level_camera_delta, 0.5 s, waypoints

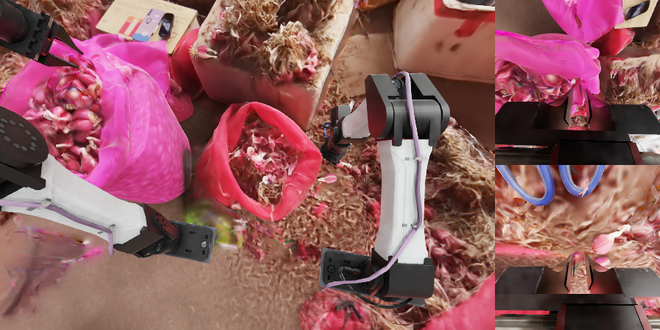R 228 841 254, 11 99 11, 77 -1 -64, 26. L -402 360 349, -12 93 34, 44 -26 86, 25. Camera 871, -8 96 27, 100 8 0

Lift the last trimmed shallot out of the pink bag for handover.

R494502512500500501519 L492510505498500502489
